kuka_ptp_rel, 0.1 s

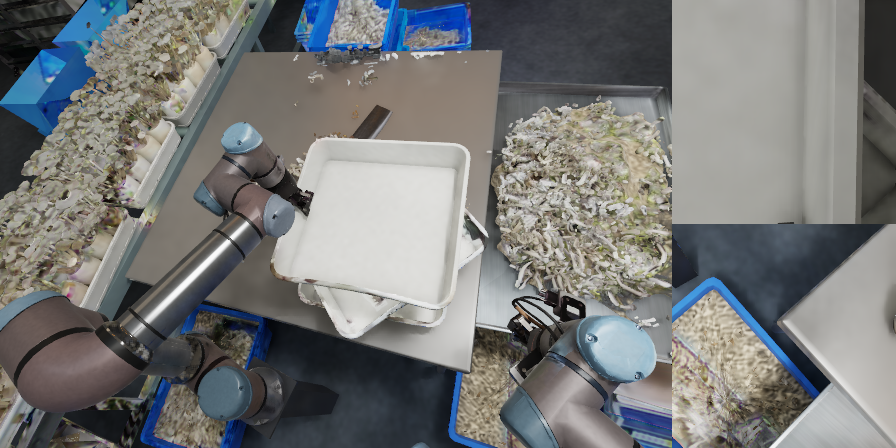R joints 69 -112 120 -99 -82 12, 373 -267 252, 8 12 -99, 53 84 14, 55. L joints 83 -91 104 -105 -97 -19, 494 342 250, 3 -13 -99, -21 97 -14, 11. Camera 196 -136 1058, 31 40 -86, 44 -86 -24

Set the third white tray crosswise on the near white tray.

R: GRIP(55.0)
L: PTP_REL {A1 0.06, A2 0.05, A3 0.53, A4 -0.60, A5 0.00, A6 0.07}
L: GRIP(0.0)
